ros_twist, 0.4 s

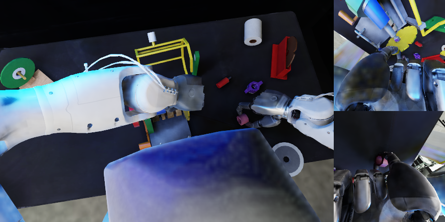R 320 -259 19, -12 32 -94, -93 -36 0, 31, tips -48 -74 201, -46 -117 202, -26 -75 100, -5 -78 94, 13 -85 83. L 360 -46 164, 22 -4 -98, 18 -98 7, 2, tips -37 90 189, -38 99 190, -25 76 99, -4 78 94, 15 84 84. Camera 175 37 814, 25 -3 -97, -13 -99 0

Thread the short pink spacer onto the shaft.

right_twist: {linear: {x: 0.000, y: 0.000, z: 0.000}, angular: {x: 0.00, y: 0.00, z: 0.00}}
right_gripper: {position: 0.000}
right_thumb: {thumb_x: 0.000, thumb_y: 0.000, thumb_z: 0.000}
right_index: {index_x: 0.000, index_y: 0.000, index_z: 0.000}
right_middle: {middle_x: 0.000, middle_y: 0.000, middle_z: 0.000}
right_ring: {ring_x: 0.000, ring_y: 0.000, ring_z: 0.000}
right_little: {little_x: 0.000, little_y: 0.000, little_z: 0.000}
left_twist: {linear: {x: -0.009, y: 0.047, z: 0.001}, angular: {x: 0.00, y: 0.00, z: 0.00}}
left_gripper: {position: 0.000}
left_thumb: {thumb_x: 0.000, thumb_y: 0.000, thumb_z: 0.000}
left_index: {index_x: 0.000, index_y: 0.000, index_z: 0.000}
left_middle: {middle_x: 0.000, middle_y: 0.000, middle_z: 0.000}
left_ring: {ring_x: 0.000, ring_y: 0.000, ring_z: 0.000}
left_little: {little_x: 0.000, little_y: 0.000, little_z: 0.000}
